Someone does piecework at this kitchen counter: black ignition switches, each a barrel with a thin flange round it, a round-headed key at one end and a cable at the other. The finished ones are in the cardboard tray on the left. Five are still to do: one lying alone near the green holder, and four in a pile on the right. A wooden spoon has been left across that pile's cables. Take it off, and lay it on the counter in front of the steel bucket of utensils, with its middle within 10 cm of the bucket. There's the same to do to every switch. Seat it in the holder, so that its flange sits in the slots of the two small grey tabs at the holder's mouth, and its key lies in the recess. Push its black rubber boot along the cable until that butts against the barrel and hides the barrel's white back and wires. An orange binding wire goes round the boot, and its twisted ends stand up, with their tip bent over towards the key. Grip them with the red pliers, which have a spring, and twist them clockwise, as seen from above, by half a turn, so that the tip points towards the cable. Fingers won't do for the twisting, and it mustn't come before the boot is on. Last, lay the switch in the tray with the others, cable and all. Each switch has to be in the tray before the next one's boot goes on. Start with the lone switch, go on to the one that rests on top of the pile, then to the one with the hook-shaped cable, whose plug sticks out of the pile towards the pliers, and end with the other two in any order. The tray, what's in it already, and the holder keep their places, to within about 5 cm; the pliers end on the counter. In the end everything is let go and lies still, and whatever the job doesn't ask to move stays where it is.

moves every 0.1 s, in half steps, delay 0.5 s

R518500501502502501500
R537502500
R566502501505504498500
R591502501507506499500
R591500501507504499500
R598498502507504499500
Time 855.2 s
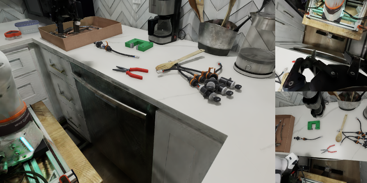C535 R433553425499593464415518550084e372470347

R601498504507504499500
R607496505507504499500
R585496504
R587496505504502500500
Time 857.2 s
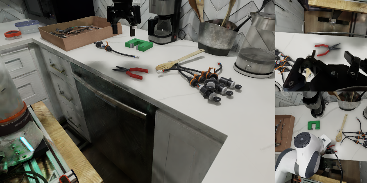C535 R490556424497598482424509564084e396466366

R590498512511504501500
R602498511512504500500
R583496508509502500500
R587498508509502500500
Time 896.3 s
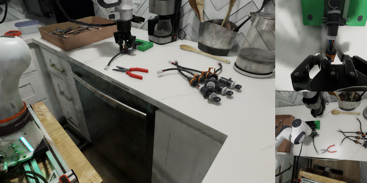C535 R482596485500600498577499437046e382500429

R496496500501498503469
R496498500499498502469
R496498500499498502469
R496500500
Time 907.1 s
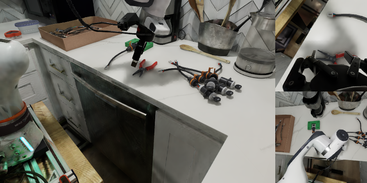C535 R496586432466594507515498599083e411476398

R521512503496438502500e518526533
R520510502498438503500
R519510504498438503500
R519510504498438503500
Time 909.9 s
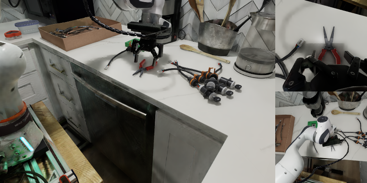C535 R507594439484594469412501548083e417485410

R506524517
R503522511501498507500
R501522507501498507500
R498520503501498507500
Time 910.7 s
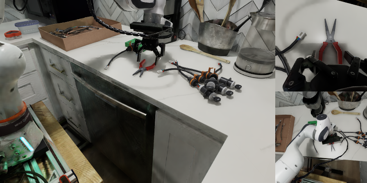C535 R510595443485594469412502548083e418488413

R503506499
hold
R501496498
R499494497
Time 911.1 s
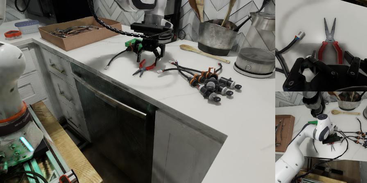C535 R509597443483594470412499547083e419489414

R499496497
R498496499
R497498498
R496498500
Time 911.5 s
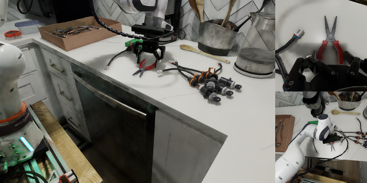C535 R509598443482594469412499547083e419491415

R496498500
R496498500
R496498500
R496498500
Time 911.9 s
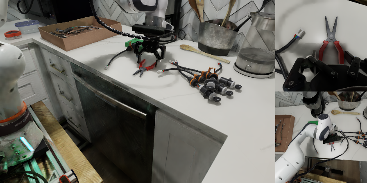C535 R510598443483594469412499547083e419491415

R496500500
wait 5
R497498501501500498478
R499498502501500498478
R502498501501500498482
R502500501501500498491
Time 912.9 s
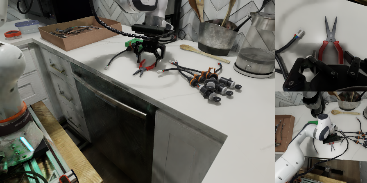C535 R509598443483593469412499547083e419490415

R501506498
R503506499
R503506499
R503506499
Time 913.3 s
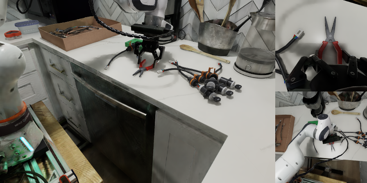C535 R509597443483594470412499547062e419490414

R503506499
R503506499
R503506499
R503480499
R503454499
R502418508501500498500
R502382517504502498500
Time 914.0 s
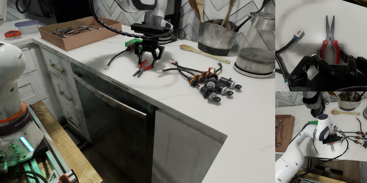C535 R509597443483594470412499547062e418489414

R498370549514504492500
R494372579521508487500
R490396591525510484500
R490420595525510484500
R493440595525512484500
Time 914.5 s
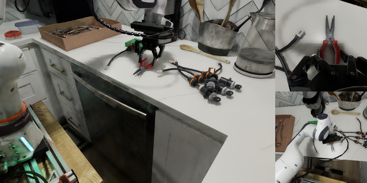C535 R509590445484595473411499546062e417487411

R497462567518510489500
R497468567518510489500e495488484
R497468574519510490500e496490486
R494464588523512488500
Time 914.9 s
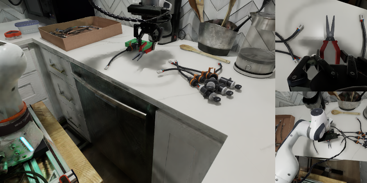C535 R508576457490598484412499548062e414482407

R494468568518510492500
R492470571517510494500
R491472580517510494500
R493472595516510493500
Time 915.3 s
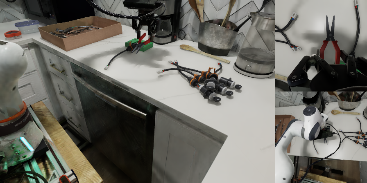C535 R508572468497600494414501551062e412480405

R494474575512508495500
R498478581509508496500
R505482588507510495500
R508486603507510492500
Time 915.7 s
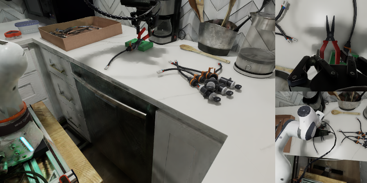C535 R507570478502600503416500554062e411480404

R510492584504508493500
R511498582501508494500
R513498579500508496500
R513496579502508497500
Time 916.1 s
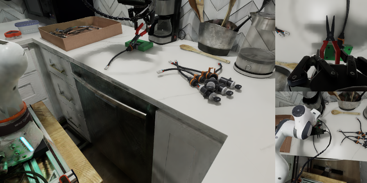C535 R505567489504599510418498557062e410480406

R513496574502508497500
R513498562499506497500
R514498545
R512502536
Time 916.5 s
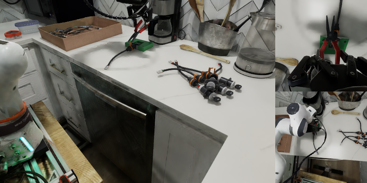C535 R504566500507599512420498560062e410484411

R509506533499504502500
R507508532
R506510531
R507510532499504502500
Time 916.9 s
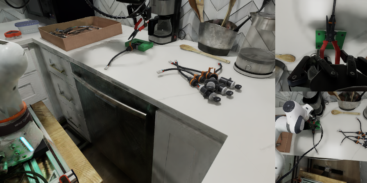C535 R504567507509599513421499561062e410487415

R507510532
R507508529
R507504525
R507500520
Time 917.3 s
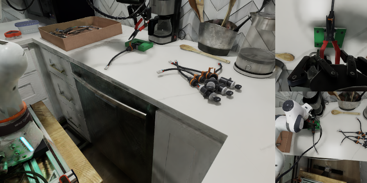C535 R504568510510599514421499562062e411489417

R508498518
R507498516
R506498515
R503494511
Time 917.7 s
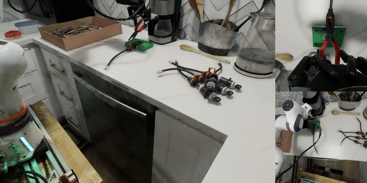C535 R504569511510599514422499562062e411490418

R501492510
R499492506
R499494502
hold
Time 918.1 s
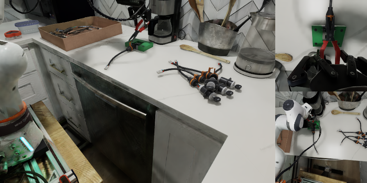C535 R505570512509599513422499563062e412492419

hold
hold
hold
hold
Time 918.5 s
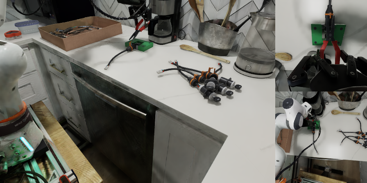C535 R505569514509599513422499563062e413493420

R497502498
hold
hold
hold
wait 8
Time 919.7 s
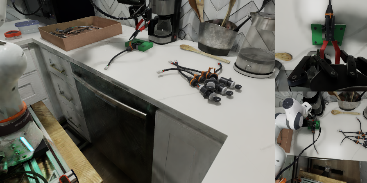C535 R505570514509599513422499563062e413493420

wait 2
R495508493
R490520490501502498500
R484526484
R481526480
R488516481
R495506484
R502498488
R505496491
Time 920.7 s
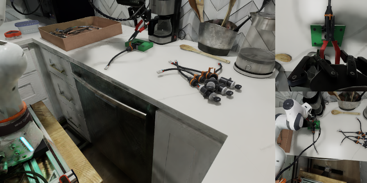C535 R504572513509599513423499563062e412492420

R506496494500500496460
R505498496499498497460
R504500498499498497460
R503500499498498499460
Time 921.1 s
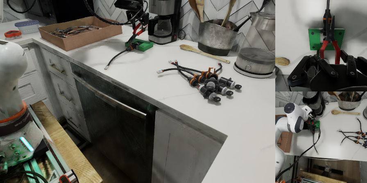C535 R502574511509599514423498564062e410490419

R503500499498498499460
R503500499498500499460
hold
hold
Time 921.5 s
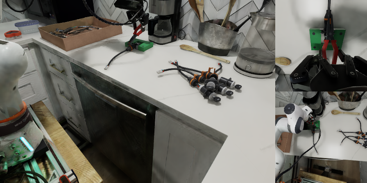C535 R502574511510599514423498564051e410490418

hold
hold
R508502498500508500490
R514504496500516500490
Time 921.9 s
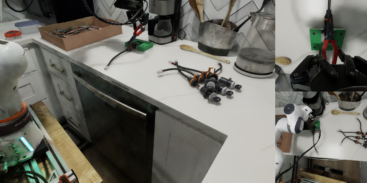C535 R502574511510599514423499564051e410490418

R520504488500530500490
R526504483500540500490
R529506477498548499490
R529506473498554499490
R529506468498556499490
R527506465498558499490
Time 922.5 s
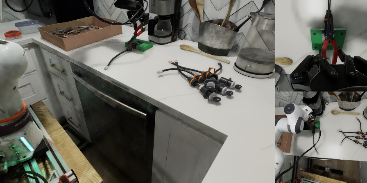C535 R503574510511599513426499568051e410490418

R523504463497558498490
R520504461496560500490
R516504459496560500490
R513506457497560501490e494502503
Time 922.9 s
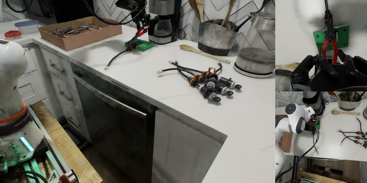C535 R507574506513598511445498584051e409490418

R508504457498560499490e493498501
R505504455498560499490
R499504453497558501490
R494504453497558501490
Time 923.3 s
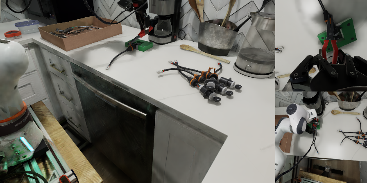C535 R510574500516599506472498596051e408490419

R490504453499560502490
R487504454499560502490
R483504453497560501490
R480502454497560501490
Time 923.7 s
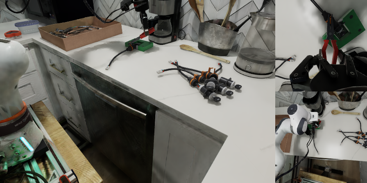C535 R512574493517598500504499600051e406490419

R476502457497558501490
R473502457497558501490
R470502460497558501490
R467502461499560502490e483490493
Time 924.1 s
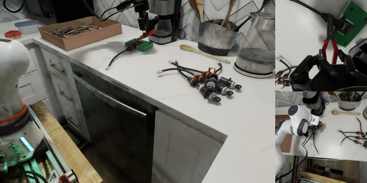C535 R511574486517599496533499594051e403489419

R465502464499560502490e483490493
R462502465499560502490
R459502467499560502490
R457502471499560502490
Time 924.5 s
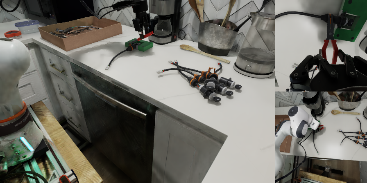C535 R508574481515599492555499583051e401488418

R455502474499560502490
R451502477501560503490
R451500481501560503490
R449500485503560502490
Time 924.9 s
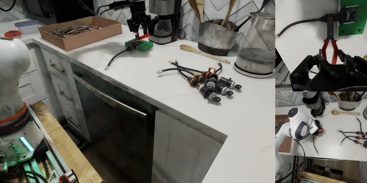C535 R504574476512598487577499564051e398487418

R447500488502560504490
R447500493502560504490
R447500496502562504490e484496496
R447498500502562504490e484496496
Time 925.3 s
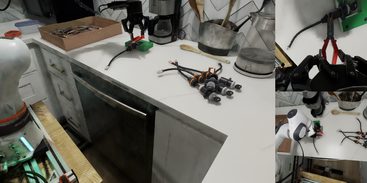C535 R498574472509598483592499539051e395486417

R447498504502562504490
R446498506502562504490
R446498511503560502490
R448498514503560502490
